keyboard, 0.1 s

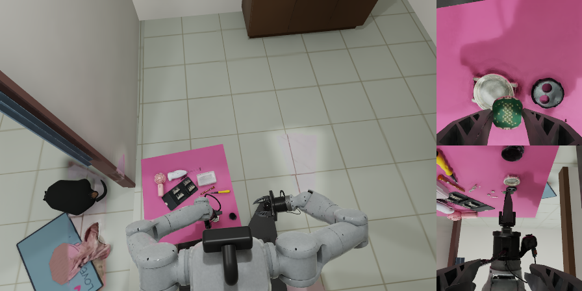R 173 1297 221, -90 42 -7, 7 -1 -100, 44. L -61 1463 204, 14 99 1, -99 14 -7, 25. Camera 1504, -1 92 40, 100 2 0

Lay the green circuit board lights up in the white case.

L> d6 f2 s1 j2 x5
